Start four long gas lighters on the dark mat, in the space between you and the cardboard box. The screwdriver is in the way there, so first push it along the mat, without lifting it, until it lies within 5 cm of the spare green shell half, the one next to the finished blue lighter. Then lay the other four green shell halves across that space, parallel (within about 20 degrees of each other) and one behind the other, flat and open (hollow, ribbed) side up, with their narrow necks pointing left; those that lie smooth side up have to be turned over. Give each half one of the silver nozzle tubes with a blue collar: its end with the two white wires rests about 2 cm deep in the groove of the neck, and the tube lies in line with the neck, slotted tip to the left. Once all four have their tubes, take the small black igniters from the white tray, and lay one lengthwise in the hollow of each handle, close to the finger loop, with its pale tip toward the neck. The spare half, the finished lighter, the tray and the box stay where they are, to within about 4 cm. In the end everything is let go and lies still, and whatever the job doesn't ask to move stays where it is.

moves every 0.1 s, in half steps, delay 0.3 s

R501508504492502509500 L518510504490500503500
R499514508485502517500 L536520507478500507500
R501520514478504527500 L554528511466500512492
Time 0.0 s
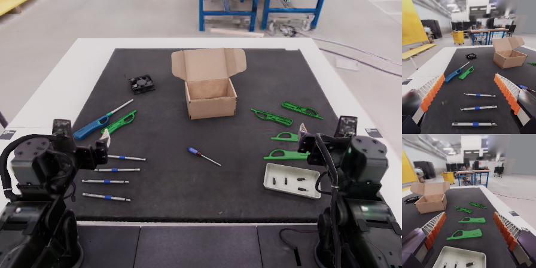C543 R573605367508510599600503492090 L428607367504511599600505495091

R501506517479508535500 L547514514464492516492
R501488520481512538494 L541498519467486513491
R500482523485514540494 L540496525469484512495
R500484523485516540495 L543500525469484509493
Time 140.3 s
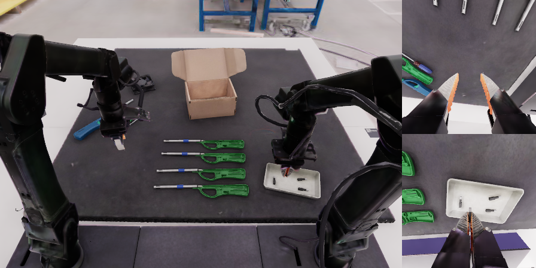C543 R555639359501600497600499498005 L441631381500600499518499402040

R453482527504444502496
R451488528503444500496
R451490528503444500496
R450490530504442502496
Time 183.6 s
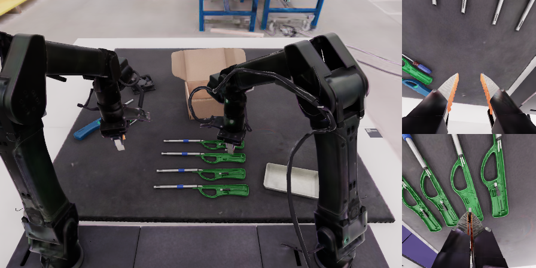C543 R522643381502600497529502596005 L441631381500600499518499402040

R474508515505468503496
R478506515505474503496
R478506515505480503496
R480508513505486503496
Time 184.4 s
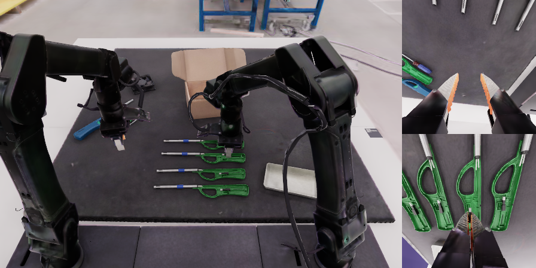C543 R520648382502600497510503599005 L441631381500600499518499402040

R487498506504490502496
R487498506503492500496
R487498506503492500496
R488498504503492500496
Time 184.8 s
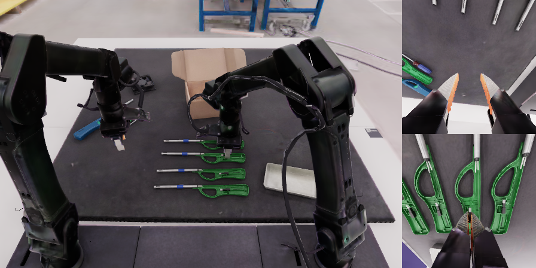C543 R519648383502600497509502600005 L441631381500600499518499402040

R492496506503494500496
R496496508
R498496507
R501500504
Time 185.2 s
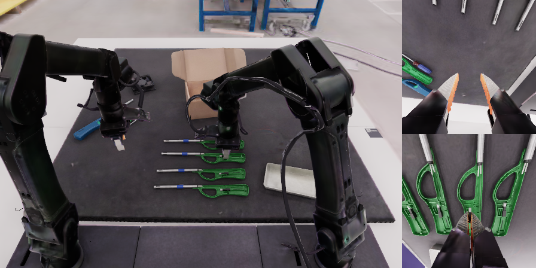C543 R518648382502600498506502600005 L441631381500600499518499402040

hold
hold
hold
hold
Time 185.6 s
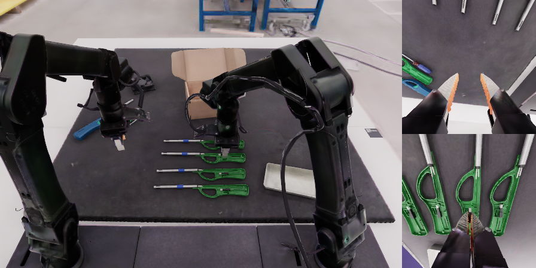C543 R517648383501600499505501600005 L441631381500600499518499402040

hold
R503502500
R506504501
R507506502
R510508503
R510508500500502500514
R509508498497500500508
R506506495497500500505
R508506494
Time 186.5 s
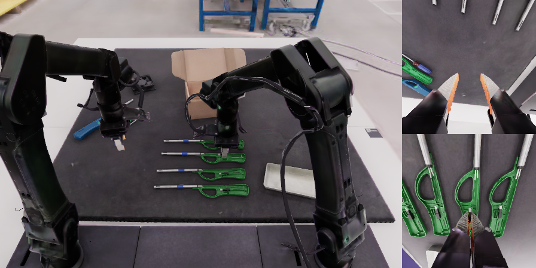C543 R517648384501600499505500600007 L441631381500600499518499402040

R508506494
R509506495
R509506495
R509486495
